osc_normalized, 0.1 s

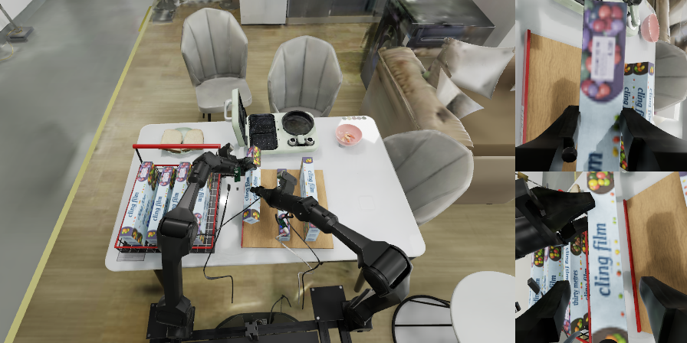R 357 5 220, 57 56 -60, -4 -71 -70, 68. L 486 53 190, 31 -66 -68, -4 -73 69, 37. Camera -118 30 1055, 57 -1 -82, -4 -100 -1

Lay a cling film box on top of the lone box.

[0.000, 0.000, 0.000, 0.000, 0.000, 0.000, -0.62, 0.001, -0.002, -0.003, -0.003, 0.003, 0.003, 0.49]
